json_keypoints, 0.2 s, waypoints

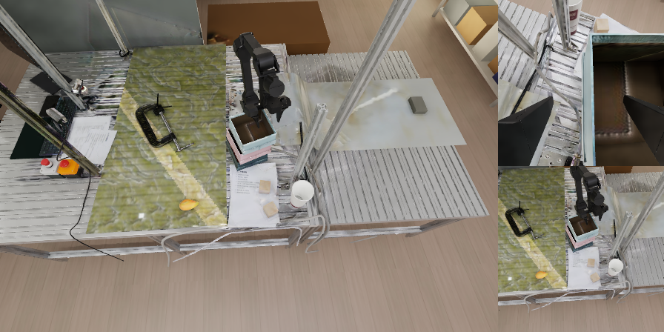R -79 247 265, -9 43 -90, 92 39 9, 86. Camera 2 865 1084, 0 -45 -89, -100 0 0
{"arm": {"points": [-67.3, 195.5, 373.2, -127.1, 226.3, 260.5, -30.0, 267.7, 270.2]}}

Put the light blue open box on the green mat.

{"arm": {"points": [-67.3, 195.5, 373.2, -126.2, 226.6, 260.6, -30.7, 267.3, 270.1]}}
